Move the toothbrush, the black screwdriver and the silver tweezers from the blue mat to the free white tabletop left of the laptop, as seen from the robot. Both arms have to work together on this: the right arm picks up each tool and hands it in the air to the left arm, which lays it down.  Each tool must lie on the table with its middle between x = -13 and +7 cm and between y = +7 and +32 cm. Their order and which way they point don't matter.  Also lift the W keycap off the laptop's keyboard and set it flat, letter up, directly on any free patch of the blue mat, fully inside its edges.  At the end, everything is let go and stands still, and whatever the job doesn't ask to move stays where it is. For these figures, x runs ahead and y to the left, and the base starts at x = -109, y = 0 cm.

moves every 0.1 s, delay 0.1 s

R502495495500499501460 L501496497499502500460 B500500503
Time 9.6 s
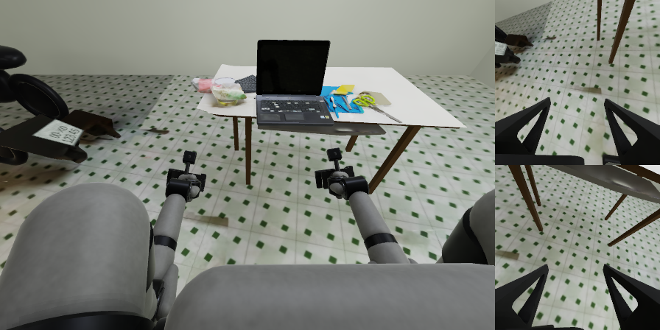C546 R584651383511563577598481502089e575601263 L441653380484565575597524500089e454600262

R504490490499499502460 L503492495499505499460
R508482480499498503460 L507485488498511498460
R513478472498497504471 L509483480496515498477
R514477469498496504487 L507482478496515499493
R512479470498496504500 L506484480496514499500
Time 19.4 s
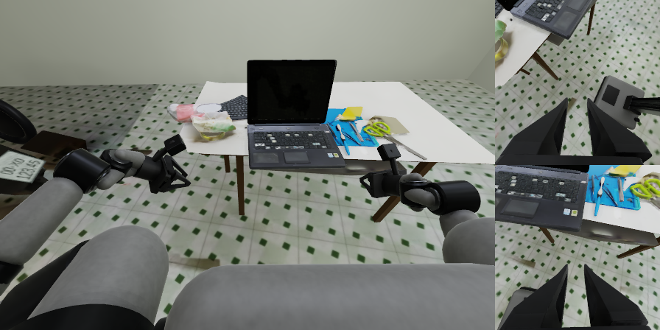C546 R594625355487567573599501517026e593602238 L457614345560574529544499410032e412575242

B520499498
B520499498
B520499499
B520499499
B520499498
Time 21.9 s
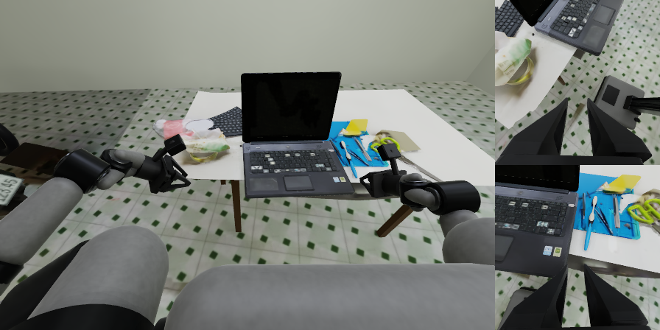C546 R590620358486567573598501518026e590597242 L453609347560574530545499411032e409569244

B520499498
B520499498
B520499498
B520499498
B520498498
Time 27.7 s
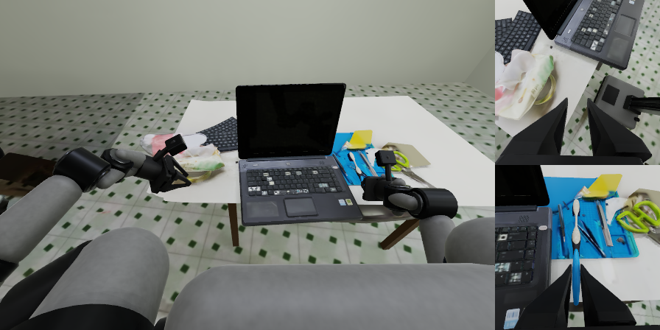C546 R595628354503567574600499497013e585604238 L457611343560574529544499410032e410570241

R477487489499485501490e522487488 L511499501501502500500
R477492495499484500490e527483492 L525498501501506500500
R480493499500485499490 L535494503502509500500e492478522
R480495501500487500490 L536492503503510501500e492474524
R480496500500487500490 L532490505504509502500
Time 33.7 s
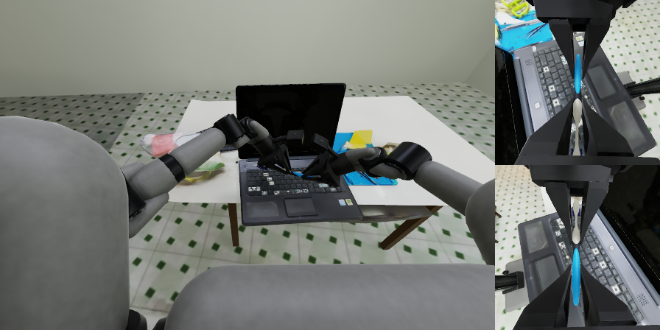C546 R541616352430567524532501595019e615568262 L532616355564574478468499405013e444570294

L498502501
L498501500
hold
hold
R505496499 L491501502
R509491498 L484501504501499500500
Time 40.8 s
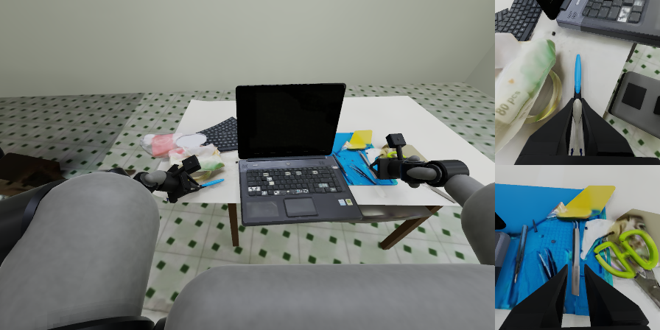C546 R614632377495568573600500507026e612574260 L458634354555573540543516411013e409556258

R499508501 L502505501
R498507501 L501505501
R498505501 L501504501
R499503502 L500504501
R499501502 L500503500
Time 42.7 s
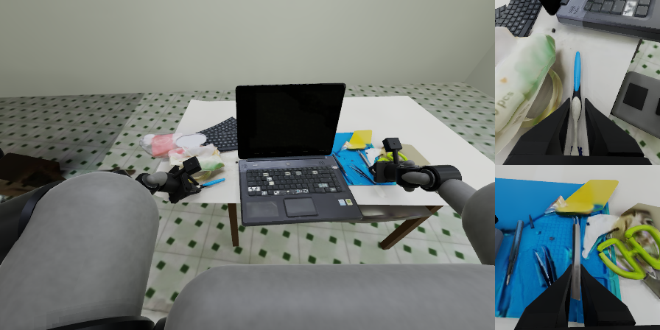C546 R613636377495567574600500506013e611576261 L458636355555573540543516411024e409558258

R500499499 L502494500
R500497499 L502491499
R501489495500500500504 L504478497
R501480491 L504469496
R505471481 L512465495500503500508
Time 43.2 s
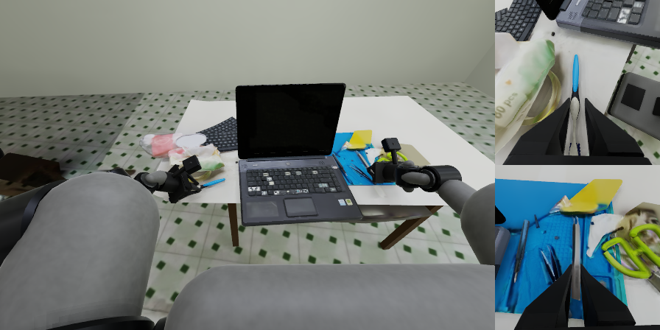C546 R611635376493567574600502507013e612576259 L459632353556573540543515411024e409555258

R505467474500499498500 L519466495500505500508
R493481475499494498500e510492475 L529471494499507499506
R485495480498491497500e504498483 L534477493498508499500
R478499485499489499500 L536481492497509499500
R486497491499493499500 L527487494498507499500
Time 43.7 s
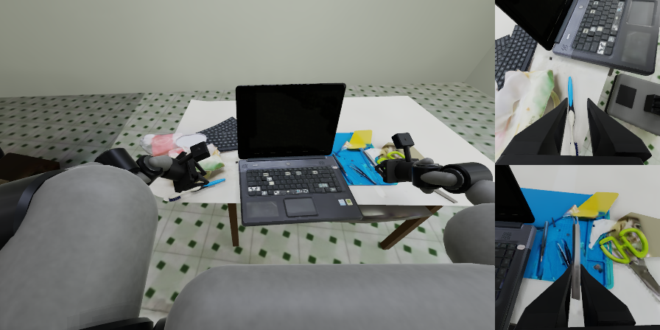C546 R608624367488567573599501514013e617571250 L469619351559574533535514407032e407548259

R486492497500492498500 L526486495499506499500
R476491497501488499500 L530485493498507499500
R470491496501485499500 L538481492498509498500
R473493495501486498500 L538481495499510499500
R472492495501486498500 L538483496498510499500
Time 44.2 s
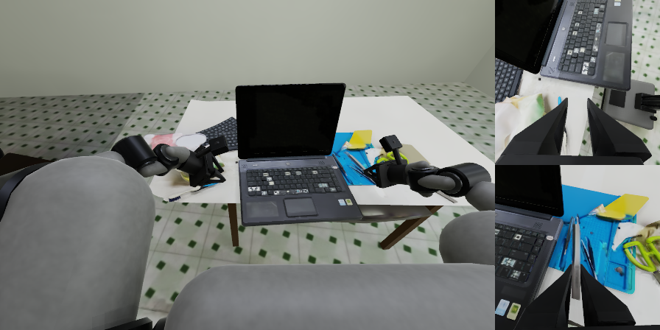C546 R596623363475568569595502532013e618569248 L482613349563574523523510403032e409551262

R470493495501486499500 L541481496498511498500e511506519
R482494498501491499500 L527485498500507498500e507498514
R479494497501490499500 L524489504500508500500
R472491496501486498500 L527493508498510501500
R469490496501485499500 L535493504497511499500
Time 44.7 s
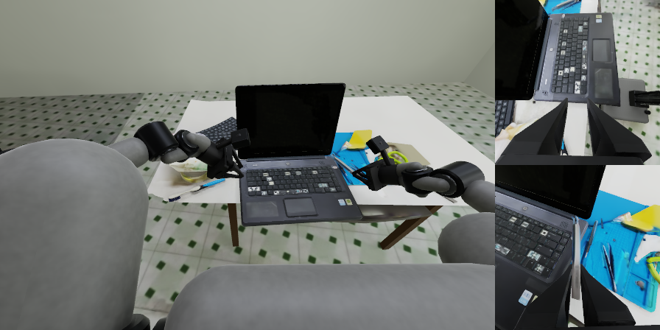C546 R584623360462568563587502550013e619565249 L497609348566575510508507401032e414555270

R473488499502486499500e501494506 L537490507499512498500
R473489499503486499500e501495507 L535494510499513500500
R469489498502486499500 L538494510498514499500
R469489498502486499500 L542491509498515498500
R469486499503485499500 L540492510499515499500
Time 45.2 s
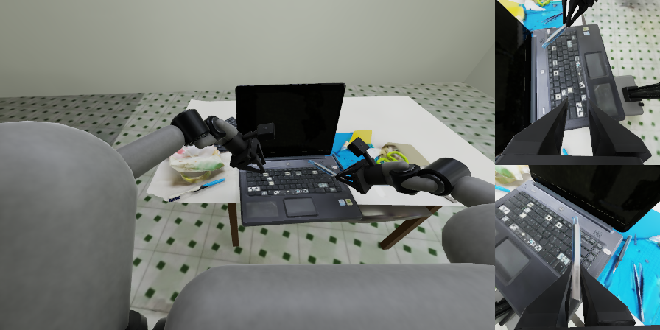C546 R569622356448569551572502569013e620563252 L513608353566575493488501401032e426562283

R474487500503487500500 L534494507499512499500
R471487499502486500500 L531497504499510499500
R468487499502485500500 L527503503500508500500
R471487500503487500500 L522505501500507500500
R477487501503489500500 L516502497500505499500
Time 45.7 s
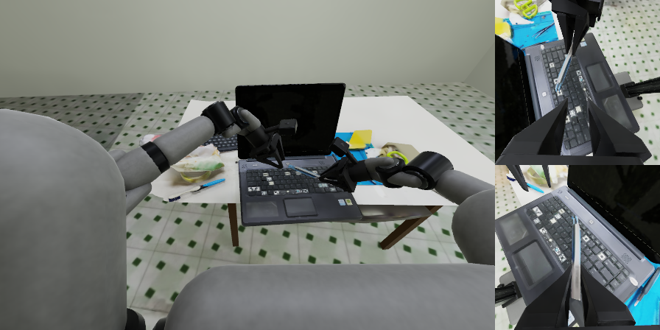C546 R555620353437568538553502585013e618564256 L527609356564574480472499404032e438564294

R480490500502490500500 L508500499
R482491501502492500500 L504501498
R487491502502494499500 L503502498
R490492502502495499500e499495508 L504501498
R493493502502496499500e500493507 L504500498
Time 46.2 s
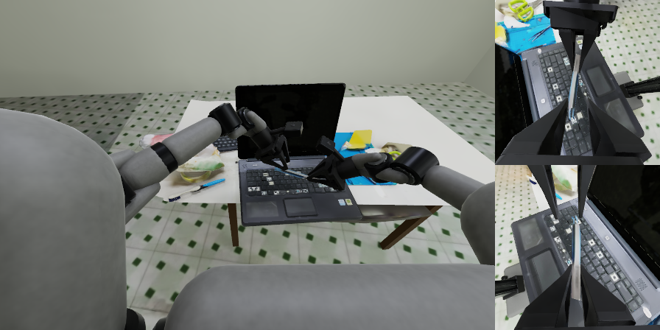C546 R545618351432567528540502592013e617566260 L530610356563574478469499405032e441565295

R496494503502497499500 L502499498
R497494504502497499500 L502499499
R495494503502497500500 L502498499
R494494503502497500500 L502498499
R496494503501497500500 L502498499
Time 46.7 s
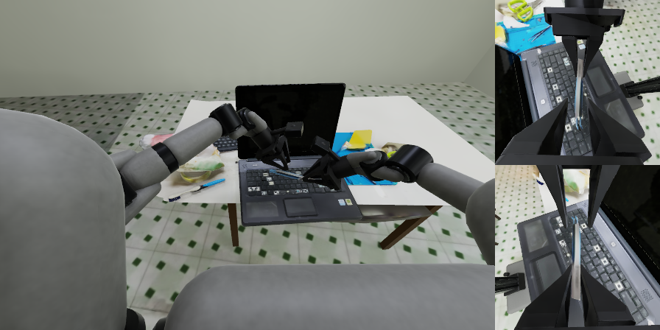C546 R541618351430567525535501594013e616565262 L530610356563574478469499405032e441565295

R499495503 L502499499
R502495505 L502499499
R502496504 L501499499
R502496504
R502496504
R502496503 L501499499
R502496503
R502495503
R502496503
R502496503
R502495503
R502495503
R502495503
R502495503
R502496503
R501496503
R501496503
R501497502
R501498502
R501498502
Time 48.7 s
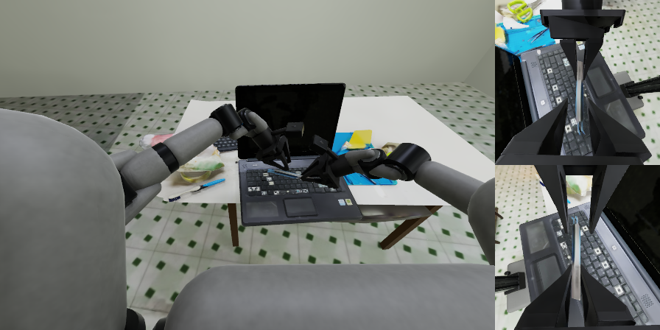C546 R540617351429567523532501595013e615565263 L530610356563574478468499405032e441565295

R501498502
R501498502
R501498502
R501498501e502495501
R501498501e502495501
hold
R502502499
R501502499
R501502499
R501502499
R501502499 L500504499
R501502499 L500507499
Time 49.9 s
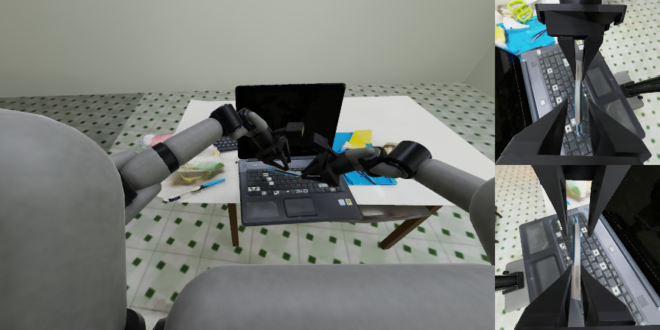C546 R540616352429567523532500595013e616564263 L530610356564574478468499405032e441565295

R501502499 L500513499
R501502500 L499519499499499500500
L500518499
L501513499
Re501495501 L501506500501499500477
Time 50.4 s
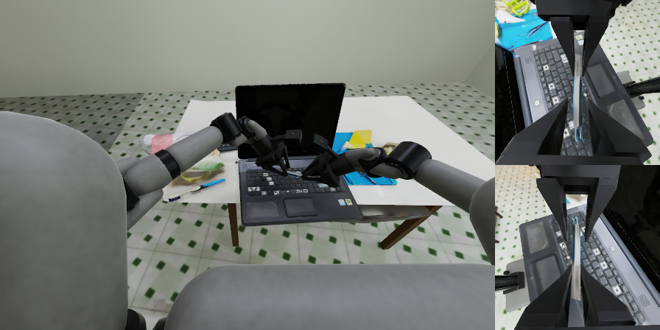C546 R540616351430567523532501595013e616564263 L530616355564574478469499405032e442567294

Re501495501 L501502500501499500477
R501498501 L500502500500500501488
R500498500 L500500500500500501494
R500498500 L499501500500500501494
R499498500 L499501499500500501494
R500498500501500500515 L498502500
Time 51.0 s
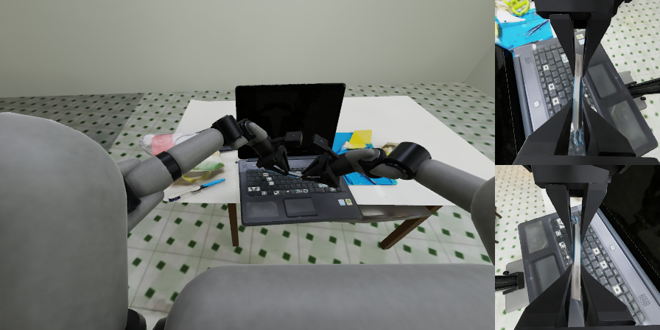C546 R541617351430567524532501595013e616563263 L531617355564574479469499405015e442568294

R500498500501500500515
R500498500500500500511
R498499499
R499499499
R499498500
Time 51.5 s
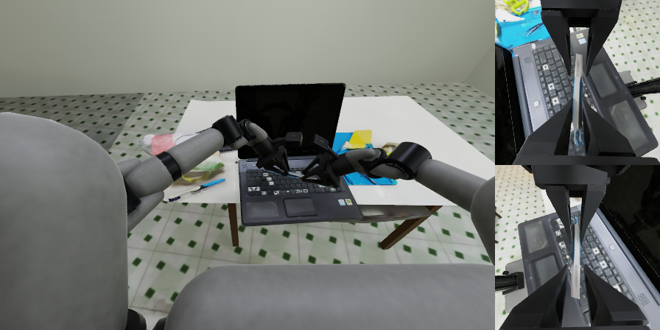C546 R541617351430567524533500595026e616562263 L531618355564574479469499405015e442568294

hold
R504493498 L493500502
R509488497 L485500504
R518486501501504499493 L473499504501496500490
R522490502500508499493 L464497504502492499490
R525499506499513500500 L461498498503486499490
R525505510500516500500 L460501494504483500490
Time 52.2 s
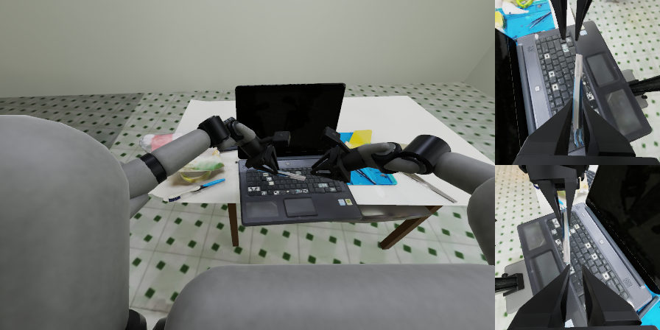C546 R548611353432567530540500591019e619556261 L521617356565575485476502403015e435566290

R517507507499512500500 L471501493502488500490
R519508508499514499500e501495499 L470501494502487500490
R526508514499518499500e501496500 L469498494504484500490
R520507509499512499500 L476499494503489500490
R517504509500511499500 L472503494502488501490
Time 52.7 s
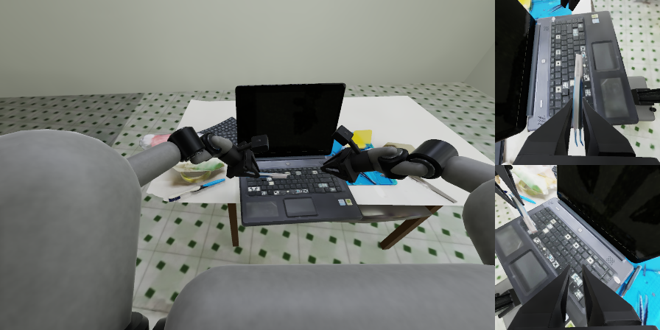C546 R558614359442567546562500578019e620554260 L506617352566575505499508400015e421563277

R518504511500514500500 L470498493504485499490
R516505509499511500500 L473499493502488500490
R518507509499512500500 L469503493502487501490
R520506513499516501500 L469499492504484500490
R518506510499513500500 L473499492503488501490
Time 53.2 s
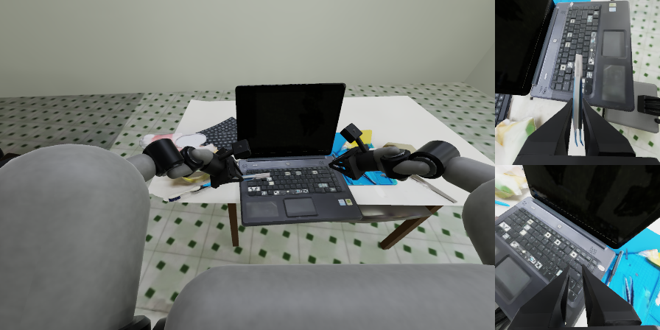C546 R567615364454567558578499563019e620555260 L493617349563574524522513403015e413558267

R516506509499512500500 L471506494501489501490
R518505512500515501500 L469504497502487499490
R515505510500512501500 L474503498502490500490
R513505508500511501500 L473508500501492501490
R516506509499513501500 L474509504501491499490e498485497
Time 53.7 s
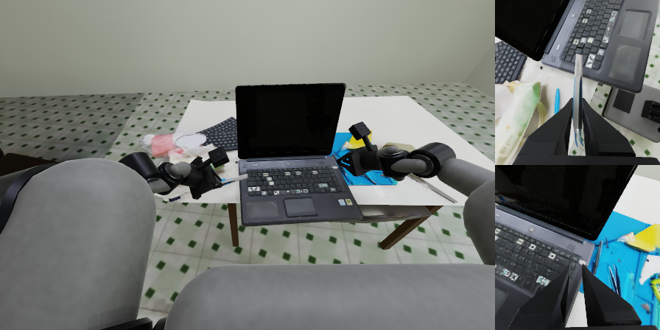C546 R576617370468567567590499544019e618560261 L479620347556574538540516410015e408548260

R519507510499514500500 L468512505500490500490e498485497
R517507511500513500500 L471516505500492500490
R516506512500513501500 L481511508502495499490
R514505511500511501500 L486512505501496500490
R507506507500507501500 L493510503
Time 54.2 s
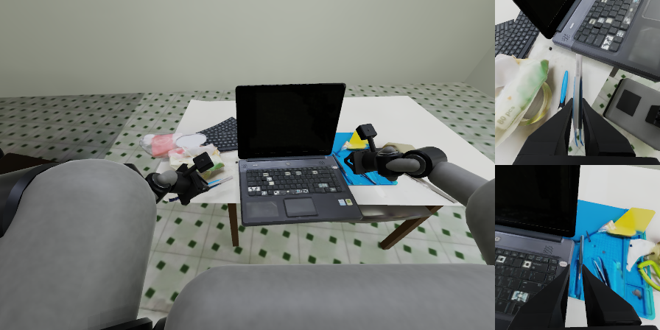C546 R586622375484568572597499522019e615567262 L467627348551574544551516415015e408546259

R503508505500504500500e491518500 L499504505
R502509503e491519499 L500502505
R501510501500502501500 L499502504
R500512498 L499501504
R500510499 L501499504
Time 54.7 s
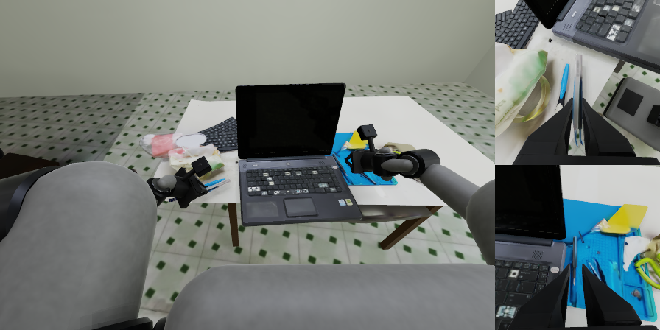C546 R588624377489567573599499516019e612573263 L465630348550574545552516416015e408548258

R499509499 L501497504
R497510499e492515497 L500497504
R496509499e491516496 L500497503
R496507497 L499497503
R497503498 L500497503
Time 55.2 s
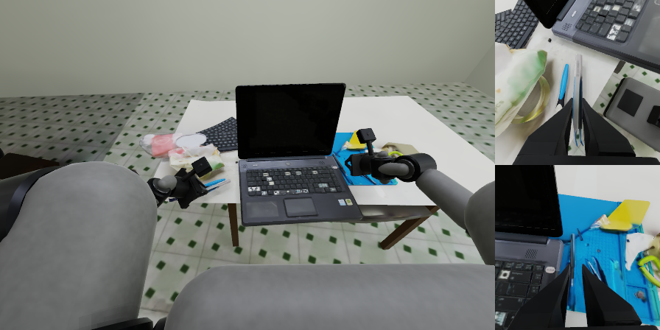C546 R588628377489567573599499515019e610577262 L466631348550574545552516416015e408549259

L500497503
L500497503
R498501499 L500497503
R498501499 L500497503
R498501499 L500497503
L500498502
hold
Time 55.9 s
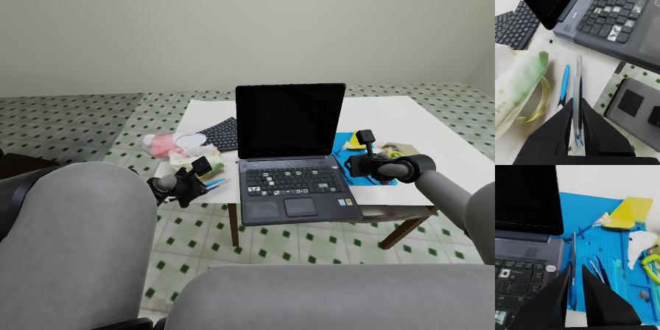C546 R588628377489567573599500515019e609578262 L466630349550573546552516416015e408549259

hold
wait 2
R499501500500500502500 L499502500
R499503500499500504500 L499504500
R499508500499500507500 L498510499
R500511500499501509500e493511498 L500512499
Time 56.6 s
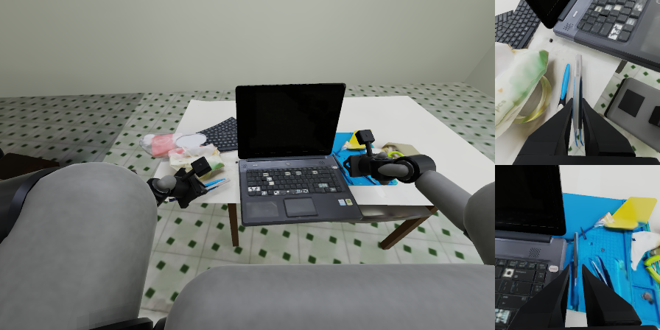C546 R587629377486567573599503517019e609578262 L465631349550573546552517416015e408549258

R501510500499501506500e493511498 L500510499
R499509499499501504500 L502506501
R500510499 L501504502
R501511499 L501505502
R501511499 L501505502
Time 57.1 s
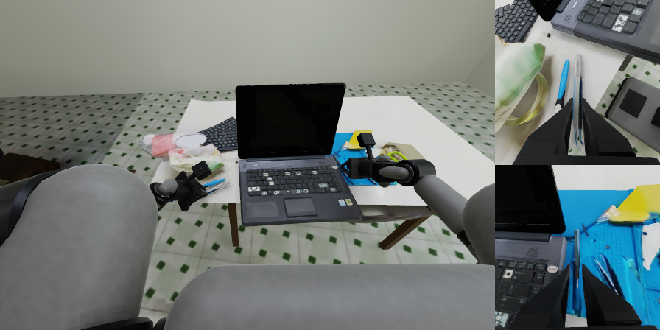C546 R587632377481567572598511516019e607582261 L465635349550573546553517417015e409553259

R500509500 L501503502
R500509500 L501502502
R500506500e495506499 L500501502
R500503500e496505499
hold
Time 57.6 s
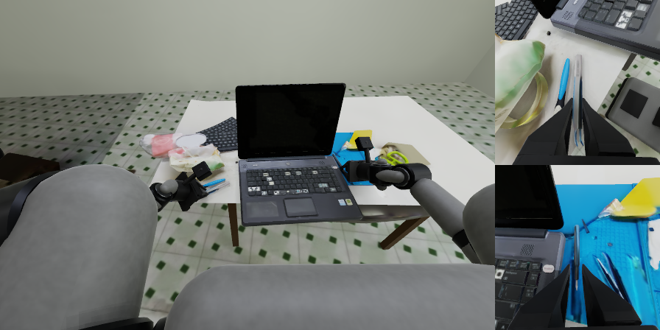C546 R587635377481567572598511516019e606583261 L465636350550573546553517417015e409554259

hold
hold
R501501499499500501487 L501500500500500500514
R501502499499500501487 L500500500500500500509
R501501500500500500495 L500500500500500500507
